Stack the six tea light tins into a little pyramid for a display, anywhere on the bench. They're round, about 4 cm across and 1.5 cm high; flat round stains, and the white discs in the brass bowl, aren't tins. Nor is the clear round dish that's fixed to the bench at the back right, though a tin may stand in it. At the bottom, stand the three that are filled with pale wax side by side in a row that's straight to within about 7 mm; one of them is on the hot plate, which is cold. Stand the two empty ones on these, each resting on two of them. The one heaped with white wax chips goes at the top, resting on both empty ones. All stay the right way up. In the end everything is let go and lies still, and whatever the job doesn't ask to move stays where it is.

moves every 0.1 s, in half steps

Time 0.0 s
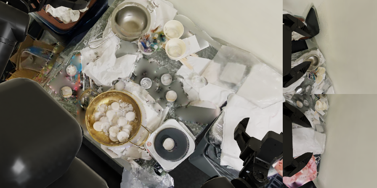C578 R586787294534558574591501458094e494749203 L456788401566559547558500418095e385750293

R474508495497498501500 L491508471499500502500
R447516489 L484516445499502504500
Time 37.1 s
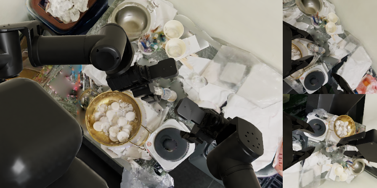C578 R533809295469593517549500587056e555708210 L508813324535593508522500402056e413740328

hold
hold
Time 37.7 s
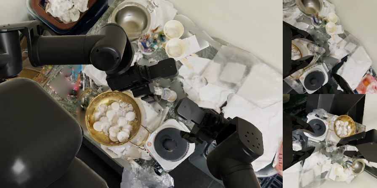C578 R533809295469593517549500587056e555708210 L508813324535593508522500402056e413740328

hold
hold
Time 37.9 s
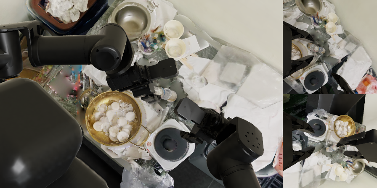C578 R533809295469593517549500587056e555708210 L508813323535593508522500402056e413740328

hold
hold
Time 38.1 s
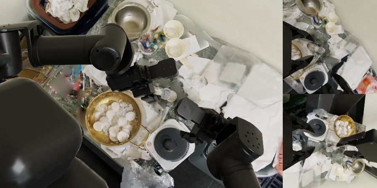C578 R533809295469593517549500587056e555708210 L508813323535593508522500402056e413740328

done
